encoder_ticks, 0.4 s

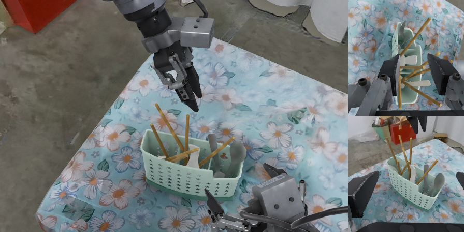R joints 18 5 -78 118 65 2 -18, 441 -142 296, 51 75 -42, 83 -55 1, 95. L joints -39 -63 83 -76 -82 41 39, 544 -16 277, -4 -54 -84, -91 -33 26, 38. Camera 159 -217 868, 47 30 -83, 54 -84 0
2254,2107,1160,3388,2789,2075,1843,95,1609,1333,2990,1185,1117,2515,2497,38

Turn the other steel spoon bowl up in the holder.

2254,2107,1160,3388,2789,2075,1843,95,1578,1173,3157,1349,986,2521,2547,22
